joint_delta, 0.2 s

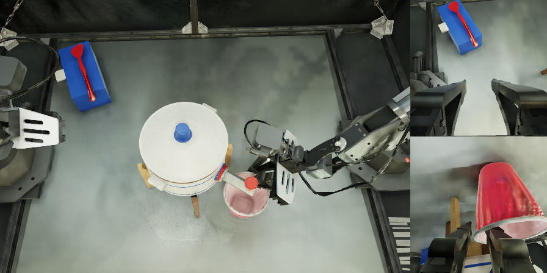R joints 26 -11 51 -61 26 96, -83 -118 100, 9 67 -74, -95 27 13, 17. L joints -42 -25 33 36 105 -119, -6 280 236, 64 -10 -76, -14 -99 2, 31. Camera -317 -14 778, 44 -1 -90, -3 -100 0

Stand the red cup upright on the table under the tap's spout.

R501497499502503497500 L500500500500500500501
